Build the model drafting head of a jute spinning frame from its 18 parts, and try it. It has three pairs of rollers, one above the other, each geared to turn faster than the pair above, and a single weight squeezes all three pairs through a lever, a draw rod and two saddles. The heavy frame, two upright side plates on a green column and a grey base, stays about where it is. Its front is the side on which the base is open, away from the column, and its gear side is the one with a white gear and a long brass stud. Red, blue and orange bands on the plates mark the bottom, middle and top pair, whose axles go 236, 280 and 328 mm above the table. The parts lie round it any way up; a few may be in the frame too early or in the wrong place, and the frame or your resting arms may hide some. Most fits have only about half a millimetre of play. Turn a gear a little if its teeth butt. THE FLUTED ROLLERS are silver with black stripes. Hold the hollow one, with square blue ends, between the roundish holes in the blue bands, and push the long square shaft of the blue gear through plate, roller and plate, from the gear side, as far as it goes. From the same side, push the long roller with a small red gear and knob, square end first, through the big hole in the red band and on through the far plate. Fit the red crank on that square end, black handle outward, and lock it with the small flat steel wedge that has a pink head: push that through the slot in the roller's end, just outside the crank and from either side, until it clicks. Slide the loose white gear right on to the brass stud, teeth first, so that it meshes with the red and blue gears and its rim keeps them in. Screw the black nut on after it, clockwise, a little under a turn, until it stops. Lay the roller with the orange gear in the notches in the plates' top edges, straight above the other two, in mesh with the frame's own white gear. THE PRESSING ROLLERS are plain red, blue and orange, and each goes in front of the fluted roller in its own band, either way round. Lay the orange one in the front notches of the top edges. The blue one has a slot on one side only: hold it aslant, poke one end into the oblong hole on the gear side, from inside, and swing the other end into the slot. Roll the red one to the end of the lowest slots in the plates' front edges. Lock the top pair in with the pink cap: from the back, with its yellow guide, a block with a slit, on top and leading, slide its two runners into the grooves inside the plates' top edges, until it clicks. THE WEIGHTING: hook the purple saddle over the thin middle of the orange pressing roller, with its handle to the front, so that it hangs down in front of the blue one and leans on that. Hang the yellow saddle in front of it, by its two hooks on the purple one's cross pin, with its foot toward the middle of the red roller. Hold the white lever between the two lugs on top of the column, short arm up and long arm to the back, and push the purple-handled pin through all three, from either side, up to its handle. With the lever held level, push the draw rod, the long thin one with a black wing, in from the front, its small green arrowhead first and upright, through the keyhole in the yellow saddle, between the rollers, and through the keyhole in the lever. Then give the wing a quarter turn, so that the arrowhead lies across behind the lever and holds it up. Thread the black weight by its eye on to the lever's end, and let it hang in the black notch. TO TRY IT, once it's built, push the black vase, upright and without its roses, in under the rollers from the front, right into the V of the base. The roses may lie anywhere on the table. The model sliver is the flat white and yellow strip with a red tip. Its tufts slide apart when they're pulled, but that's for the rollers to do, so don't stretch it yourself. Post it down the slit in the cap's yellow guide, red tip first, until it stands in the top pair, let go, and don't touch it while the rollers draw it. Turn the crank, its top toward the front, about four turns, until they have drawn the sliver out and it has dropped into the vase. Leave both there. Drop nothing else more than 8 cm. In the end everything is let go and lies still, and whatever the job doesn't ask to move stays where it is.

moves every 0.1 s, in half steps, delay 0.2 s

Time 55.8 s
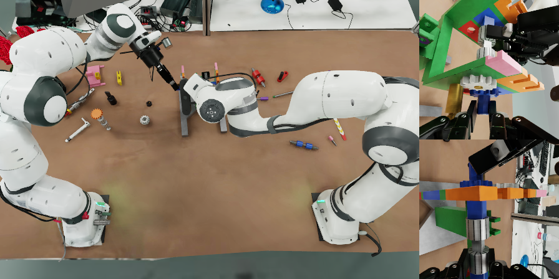C567 R495723403493570571492428569030e602634316 L468723398560552439507420440017e382641340

L506502501
L506502501
L506502501
L506502501
L506502501
L506502501
L506502501
L506502501
L503502500
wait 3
R500498500499500498519 L500502500500502500514
R500498500499500498519 L500502500500502500505
